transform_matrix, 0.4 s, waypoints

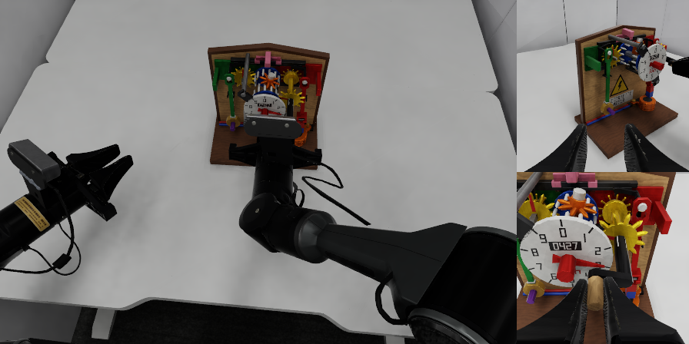R 402 -35 186, 94 3 -33, 3 -100 -1, 9. L 296 203 220, 82 -54 -17, -55 -84 0, 24. Camera 16 -43 702, 50 5 -87, 10 -99 0
right matrix: 0.333 0.026 0.942 0.402 0.003 -1.000 0.026 -0.035 0.943 -0.006 -0.333 0.186; gripper: 0.009
left matrix: 0.141 -0.550 0.823 0.296 -0.092 -0.835 -0.542 0.203 0.986 0.001 -0.168 0.220; gripper: 0.024

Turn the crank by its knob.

right matrix: 0.332 0.024 0.943 0.402 0.001 -1.000 0.025 -0.034 0.943 -0.008 -0.332 0.184; gripper: 0.000
left matrix: 0.142 -0.551 0.822 0.296 -0.092 -0.835 -0.543 0.203 0.986 0.001 -0.170 0.220; gripper: 0.026
